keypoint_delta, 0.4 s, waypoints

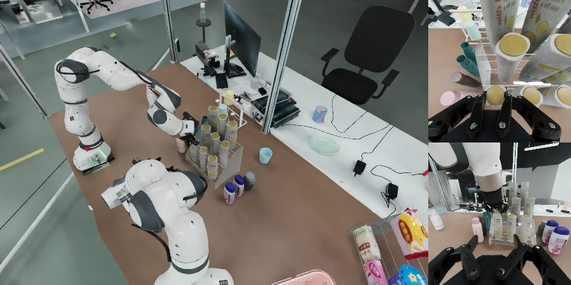R -240 1031 754, 61 22 76, 78 0 -63, 88. L -106 1055 925, 38 86 34, 66 0 -75, 40. Camera 1262, 0 76 65, 100 0 0

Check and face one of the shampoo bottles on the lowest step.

R500500500 L502511498476499529528500470
